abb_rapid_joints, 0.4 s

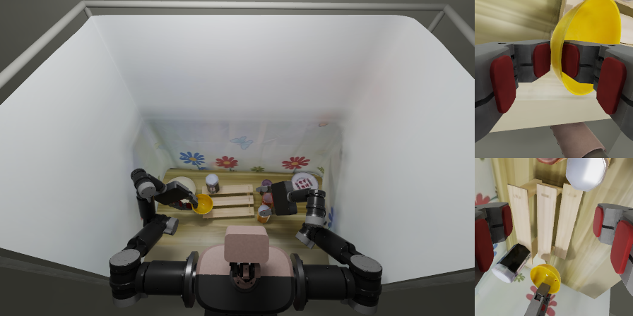R joints -47 112 -140 126 28 -135 -21, 391 -94 232, 30 39 -87, -92 -13 -37, 105. L joints -134 -95 100 -115 -43 143 -63, 384 276 160, 7 -37 -93, 19 -91 38, 15. Camera -84 18 1314, 57 2 -82, 2 -100 0
T_ROB_R: MoveAbsJ [-46.6,112.3,-140.2,126.2,27.6,-135.5,-21.3], vmax, fine, tool0;
T_ROB_R: g_MoveTo 105.1;
T_ROB_L: MoveAbsJ [-134.2,-95.3,100.4,-114.9,-42.6,142.9,-62.9], vmax, fine, tool0;
T_ROB_L: g_MoveTo 14.7;

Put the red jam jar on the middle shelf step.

T_ROB_R: MoveAbsJ [-43.8,118.9,-148.0,117.5,19.6,-140.5,12.9], vmax, fine, tool0;
T_ROB_R: g_MoveTo 106.0;
T_ROB_L: MoveAbsJ [-137.2,-94.1,101.3,-118.3,-32.5,144.0,-83.9], vmax, fine, tool0;
T_ROB_L: g_MoveTo 14.0;
